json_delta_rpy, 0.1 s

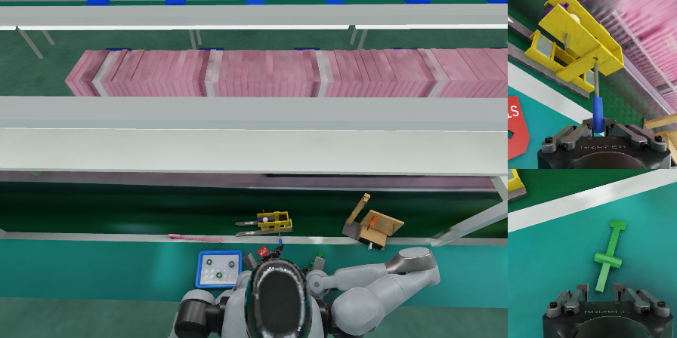R 248 -214 47, 37 -12 -92, -31 -95 0, 34. L 348 -68 101, 70 -51 -50, 7 -65 76, 14. Camera -81 37 1383, 57 3 -82, 2 -100 -2

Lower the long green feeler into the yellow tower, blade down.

{"right": {"position": {"x": 0.9, "y": -0.6, "z": -3.2}, "rotation": {"roll": 0.3, "pitch": 0.6, "yaw": -3.4}}, "left": {"grip": 0.00}}
